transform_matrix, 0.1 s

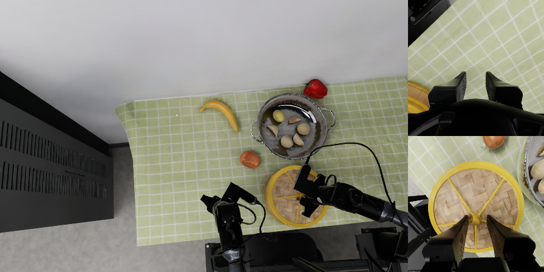R 192 6 115, 8 12 -99, 84 -54 0, 36. L 175 299 131, 9 1 -100, 60 80 6, 29. Camera 179 356 1058, 26 -3 -97, -9 -100 0
right matrix: 0.532 0.843 0.076 0.192 0.835 -0.538 0.120 0.006 0.142 0.000 -0.990 0.115; gripper: 0.036
left matrix: -0.799 0.595 0.085 0.175 0.598 0.802 0.007 0.299 -0.064 0.056 -0.996 0.131; gripper: 0.029

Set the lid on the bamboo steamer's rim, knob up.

right matrix: 0.536 0.840 0.077 0.188 0.831 -0.542 0.123 0.001 0.145 -0.002 -0.989 0.140
left gripper: 0.030
